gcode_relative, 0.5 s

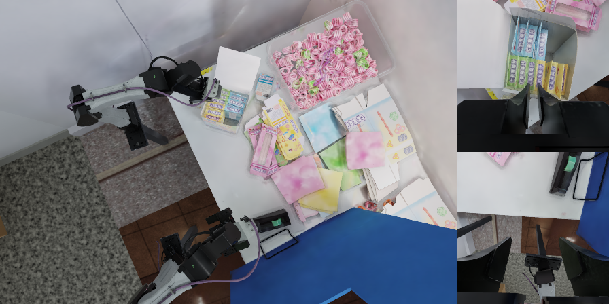R 272 -208 272, 49 9 -87, 18 -98 0, 86. L 367 257 224, 67 -35 -65, -46 -89 0, 13. Camera 339 -25 1284, 2 6 -100, 94 -33 0

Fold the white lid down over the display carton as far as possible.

T1 G91 G1 X0.0 Y0.0 Z0.0 A0.0 B0.0 C0.0 S86.9
T2 G91 G1 X1.4 Y71.9 Z2.5 A-5.8 B-10.6 C6.8 S13.4
